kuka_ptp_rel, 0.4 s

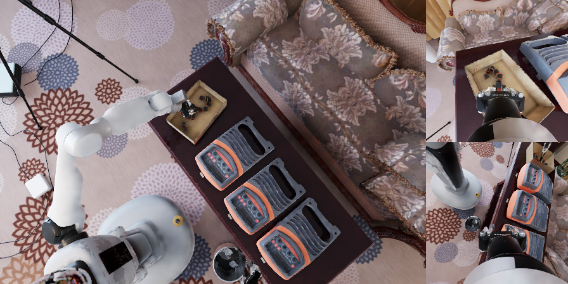R joints 97 40 -136 95 45 15 -62, 485 -310 153, 21 29 -93, 88 36 31, 41. L joints 116 59 -35 -70 -133 23 18, 678 392 36, 49 -11 -87, -23 -97 0, 19. Camera 500 -24 1447, 11 16 -98, 84 -55 0

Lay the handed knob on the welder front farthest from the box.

R: PTP_REL {A1 -1.87, A2 -5.81, A3 5.14, A4 8.84, A5 7.63, A6 -14.66, A7 19.62}
R: GRIP(39.8)
L: PTP_REL {A1 -8.26, A2 1.39, A3 3.86, A4 -6.29, A5 -0.69, A6 1.12, A7 0.95}
L: GRIP(6.8)
